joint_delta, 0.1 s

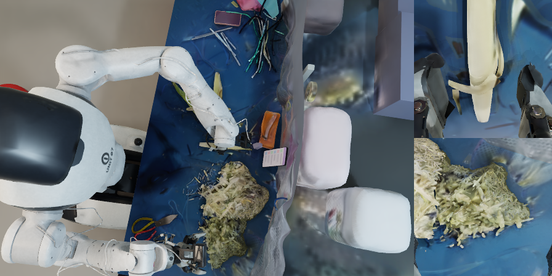R joints -90 -75 91 -127 -74 1 63, 455 -244 221, 82 12 -57, 14 -99 -1, 120. L joints 10 -65 18 -64 -25 37 -49, 457 188 28, 0 0 -100, 7 -100 0, 61. Camera 428 -72 1315, -3 22 -98, 99 16 0

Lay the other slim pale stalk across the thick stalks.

L509490503517503492503502
